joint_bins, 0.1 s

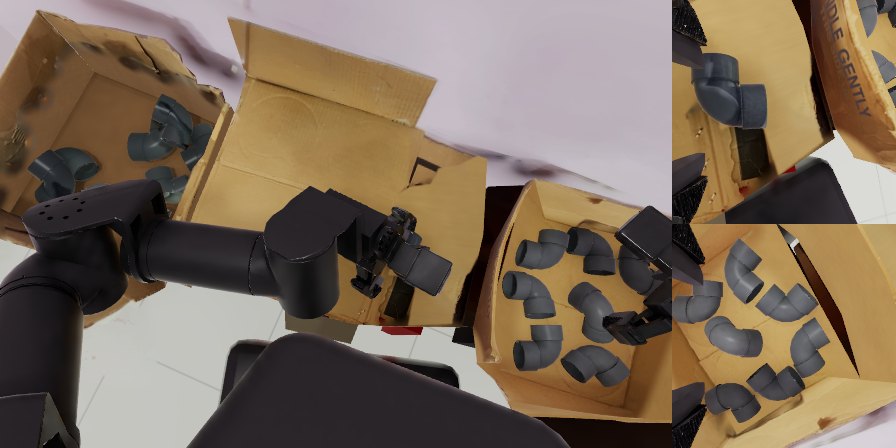R joints -103 -94 107 -140 -68 83 6, 269 -410 179, 12 -9 -99, 74 -66 15, 82. L joints -53 27 -86 -124 -13 65 -59, 300 -58 97, 1 -34 -94, -90 40 -16, 74. Camera 161 28 864, 24 3 -97, 11 -99 0

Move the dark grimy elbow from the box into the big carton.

128 128 128 128 128 128 128 254 128 125 128 129 128 129 128 229
